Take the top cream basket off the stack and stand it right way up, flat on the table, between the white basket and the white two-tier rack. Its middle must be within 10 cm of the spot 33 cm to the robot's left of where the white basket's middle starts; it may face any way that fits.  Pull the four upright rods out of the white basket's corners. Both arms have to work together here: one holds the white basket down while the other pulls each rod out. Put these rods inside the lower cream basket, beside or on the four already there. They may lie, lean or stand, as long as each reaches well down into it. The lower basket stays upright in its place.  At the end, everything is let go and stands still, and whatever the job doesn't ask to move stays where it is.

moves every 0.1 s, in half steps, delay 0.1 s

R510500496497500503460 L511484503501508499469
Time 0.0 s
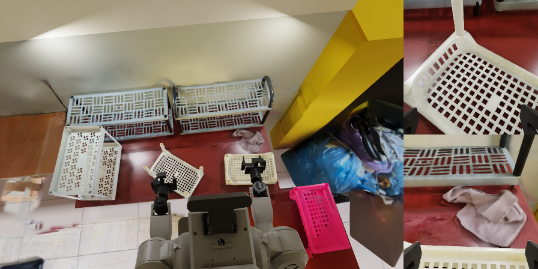C567 R570819348497536593600497505089e573807189 L447819319496561579600499505089e458801169

R520498495494498505460 L522468509503514497469
R546498485488498514460 L543436515507530496482
R560496477484496521477 L560412521510544493500
R573496473482496522493 L570410517513552493500
R572498472481496523500 L573422511514556495500e355490544
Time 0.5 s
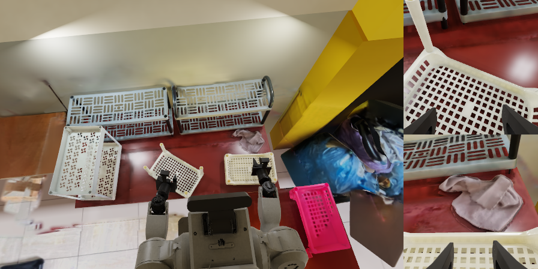C567 R580820344490545589599512505032e575807188 L457807320519558579598494481057e445801172

R570498473479496522500 L578448496514558495500e353476538
R569498475479496522500e565494505 L591462487513564493500e351468545
R570496476481494523500e578490507 L598468480513570491500e352466558
R577500475479494522500 L601468477513574491500e360468575
R577504475478496520500 L603472470516578491500e369468585
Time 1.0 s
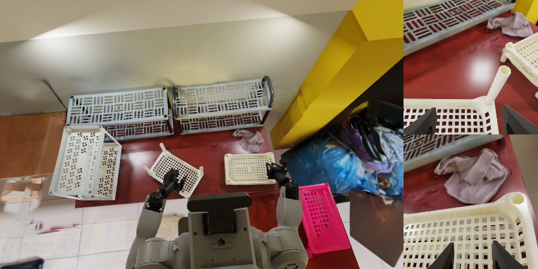C567 R598820336474556579593536504032e587805189 L475797319555548569581491442057e419797180

R567504479481496520500e618462495 L605476463517578492500e386472592
R546500488487494515500e627450487 L600486455517576492500e407478594
R544502486488494508500e620446485 L593492453516570491500e431488593
R533504491490496501500e590454488 L574494465513556493500
R517502498496498496500 L566494472513550493500
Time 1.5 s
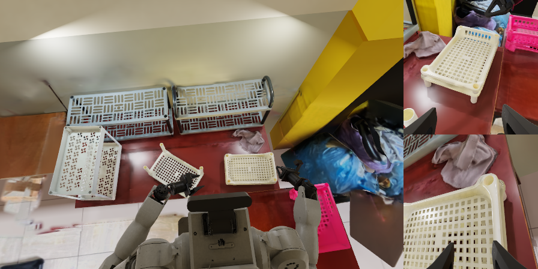C567 R611820331463561570586551501032e607799188 L500794306589535527531494405057e399793198

R500498503 L550492481512538495500
R491500502e541472492 L530494494510524499500
R494498505e540474493 L511494503506510500500
R500502500497498494500 L503498506
R506496503 L498500504
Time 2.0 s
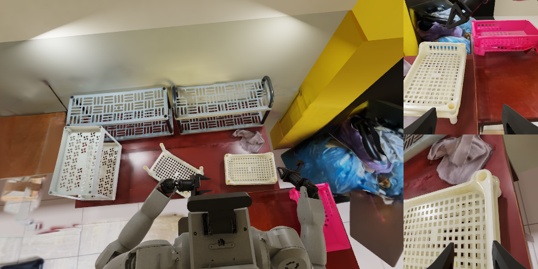C567 R612821331463562569586550501032e616793186 L510792302595531507507500400057e397795211

R494496505
R494498503
hold
hold
hold
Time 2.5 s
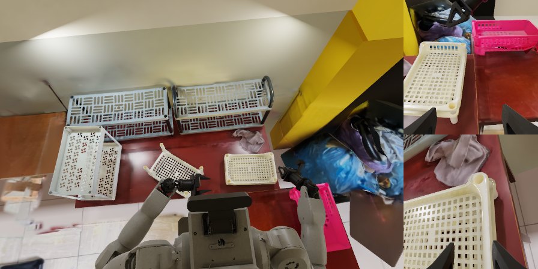C567 R612821331464562570587550500032e616793186 L510793302595531507507500400057e397795211

hold
R499516501
R496532501
R493558507499500499500e538476500
R493572510e545474508
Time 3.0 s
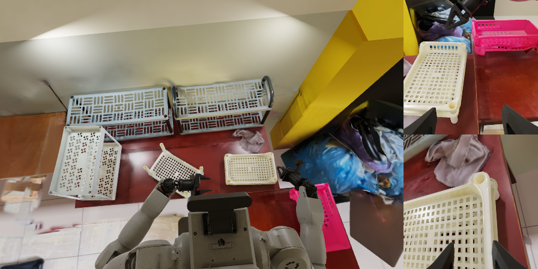C567 R611824332464561571587550501032e617793187 L510793302595531507507500400057e397795211

R492566515
R498550524
R496532528e520502528
R490520528e526496528
R498510518
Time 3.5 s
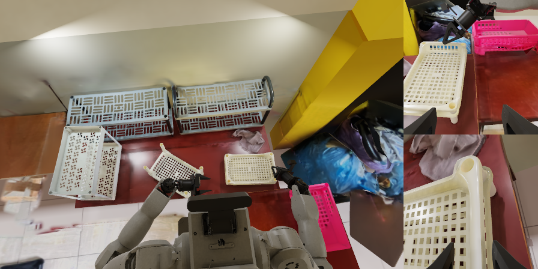C567 R607837336464562570587550500032e622791190 L510793302595531507507500400057e397795211

R508506514
R504502510
R503502506e511494503
Re511492500
hold
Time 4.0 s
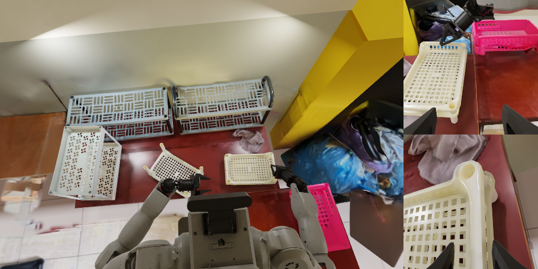C567 R607838339464562570587549501032e625790193 L510793302595531507507500400057e397795211

R504502499
R504502499
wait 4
R501500499501500499467 L500500500500500500493
R501500499501500499467 L500500500500500500493
R503500500500500500482 L500500500500500500495
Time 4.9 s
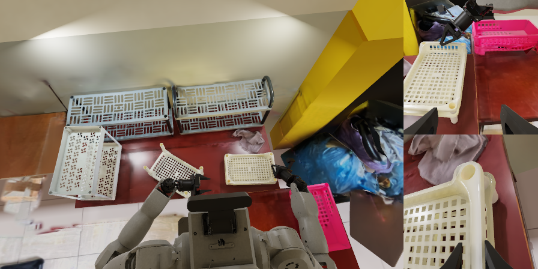C567 R607838339464562570587549501015e627790193 L510793302595531507507500400053e397795211

R504500499500498500489e521484502
R504502499500500500489e527482503
R506500500501500499489
R501498499
R500498500
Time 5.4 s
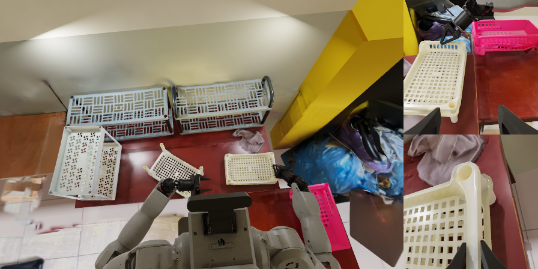C567 R608838339464562570587549501011e630787194 L510793302595531507507500400050e397795211

R497486500498500504490 L503500500
R497472500500500508490e514488501 L503500500503500503500
R491454502501496510490e521484502 L513506502511504512500
R486444505502494511490 L522512504520508522500
R471450524501480507490 L531512507527510532500
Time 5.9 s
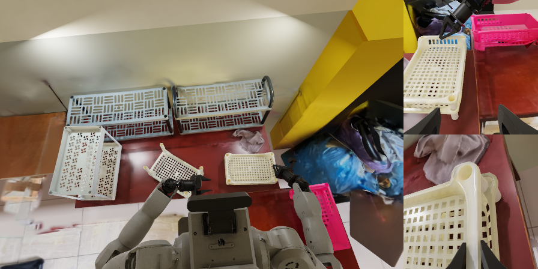C567 R607834338461561569585553500011e632786194 L512795301593536506505504400050e397795213

R472470523504482504490 L522500509522506524500
R469472537503476500490e570462564 L525500510525508524500
R485480528503484500490e562460546 L518504508519506521500
R457488542501464501490e581450594 L527510503522508526500
R470482541504470499490 L519502509520506519500
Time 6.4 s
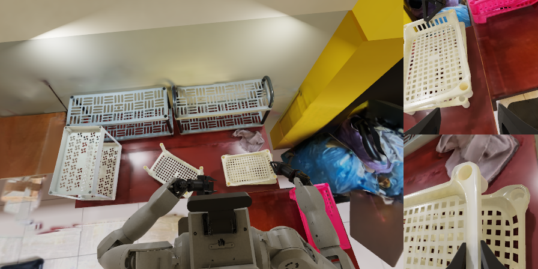C567 R601830342449560561582556513011e642780202 L518799302583555508495522403050e396796225

R462476562506460497490e566458616 L528508504523510522500
R474480546504472499490e550462587 L521504505519506518500
R447486552503458500490e547462619 L534518496524510529500
R431480567504446499490 L543526496535512538500
R405474582506434497490e512488679 L553540487539516545500
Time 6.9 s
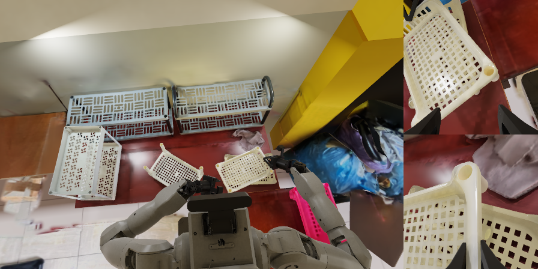C567 R592830349435561546576556534012e653773221 L523804301570570514481536409050e398796237

R377474588507420499490e490500708 L554534494543516544500e551512594
R353476589504406499490e471506731 L544524500535512535500e551514573
R332476592503394497490e450510758 L537512502526510522500e546514550
R336474591504396496490e443508757 L522500504512504508500
R339472588504398496490e439502755 L507496507
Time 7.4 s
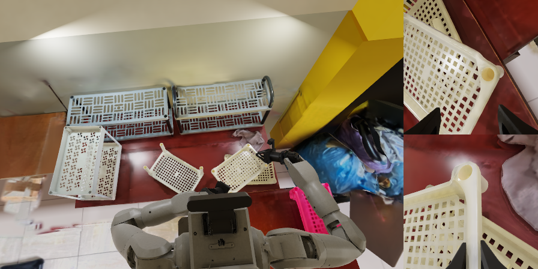C567 R580830355426559532566555551012e653774237 L533812298550582526459549423050e406798252

R358470582503408494490e442498733
R377470573503418494490e449494710 Le509508489
R393472564502426493490e454490686 Le509508489
R411472557502436493490e459488663
R430470551502446493490e466486640 L503500497
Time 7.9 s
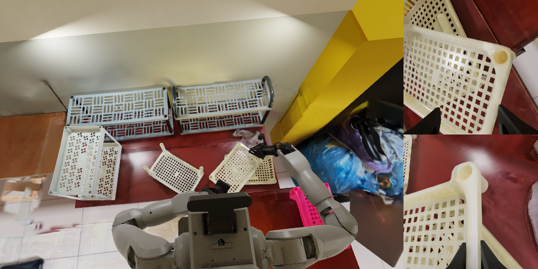C567 R569830360420558516553555564012e649776252 L533811299549582528460550423050e407799252

R446470544502456493490e473484615
R459472538502466496490e478486591
R472474531503478497490e485488566
R482476525501488499490e490490542
R492478518
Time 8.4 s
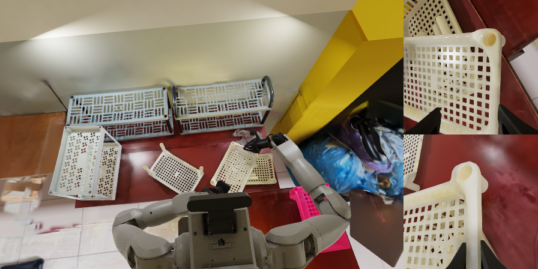C567 R562829365421561501541553574012e646775265 L533812299550582528460550423050e408799252

R497484508
R499494499
R499496499
R499496499
R497496500
hold
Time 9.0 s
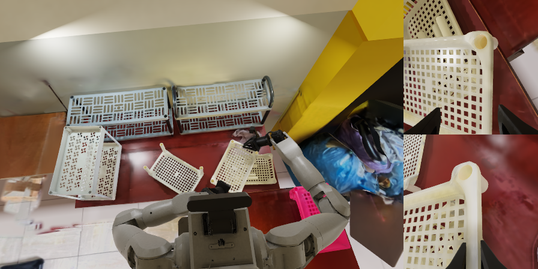C567 R561827366420561500540553575012e646774268 L533812299550582528460550423050e408799251

hold
L503516500500500500490
L506530500501500499490
Re500500500 L503526500501500499495e499504487
L504540499501498499500e503508473
L510560502
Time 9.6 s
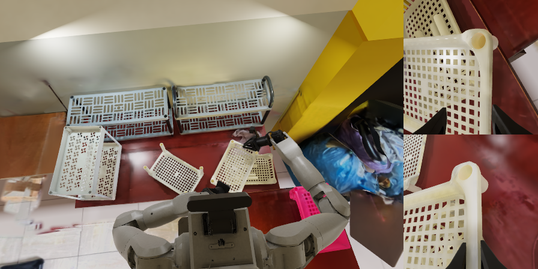C567 R561826366420560500540553574012e646774268 L534816300551581529461552424040e408800249

L514570501500498500500
L518562502
L518534508
L517520506
L510508505e512508489
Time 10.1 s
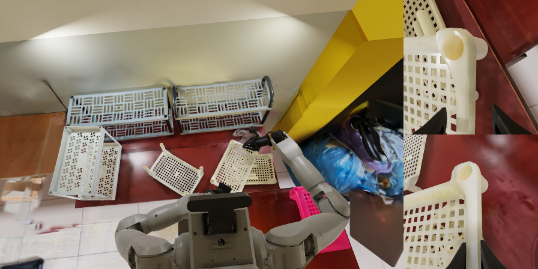C567 R561826366420560500540553574012e646774268 L537829300550581529461551423040e411803244

L504502504e507506490
L501502499
hold
hold
L499500499500500500460
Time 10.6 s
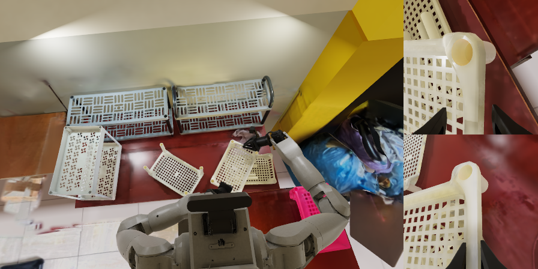C567 R561826366420560500540553574012e646774268 L539829301551581530462553424040e412804243

L500500500500500500460
L499500499500500500476
L499498501501500499490
L500500503501500499490
L500500500501500499490
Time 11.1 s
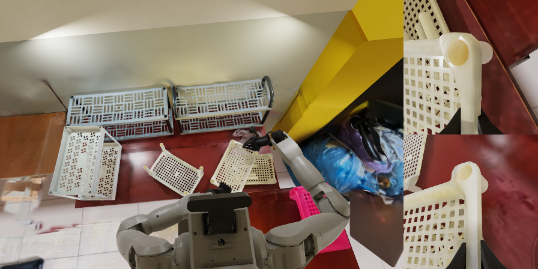C567 R561826366420560500540553574012e646774268 L538830301551581530461552424011e412804243

hold
hold
hold
hold
R500500500500500500533
R500500500500500500533
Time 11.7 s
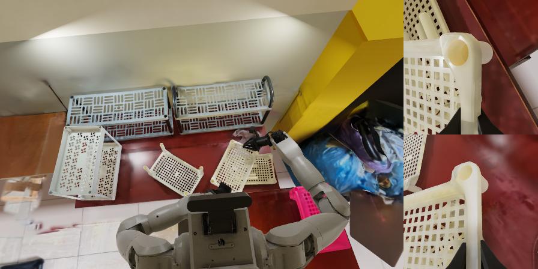C567 R561826366420560500540554574014e646774268 L538830301551581530462553424011e412804243

R500502500501500499527
R503502500501500499507
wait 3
R503498500
R506496500
R528482504503500500500
R549468506
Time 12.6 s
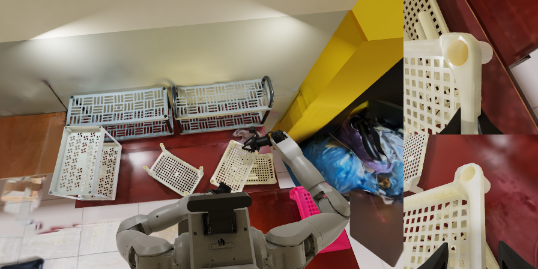C567 R561826366420559500539554575042e646773267 L538830301551581530461553424011e412804243

R587456521513502499500
R612452536521506497500e550438484 L501498501
R619462540524508494500e543444482 L504478507503498500490
R577482524514506495500e525468488 L503478506e502500509
R568482527514504498500 L504462513506496497490e507502507
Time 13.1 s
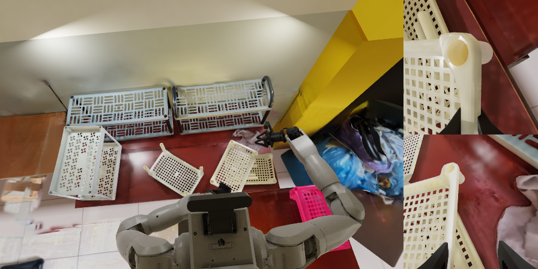C567 R582815373421560511542542580042e654764265 L538829301550581530462552424011e412804243

R543492515510502499500 L506424527512492495490
R539496510507502499500 L508386539516488494490
R524500497507498499500 L501370548517486492490
R516500491509496498500 L489374553517484492490e529506528
R511502468516486496500 L450406555513482496490e506504495
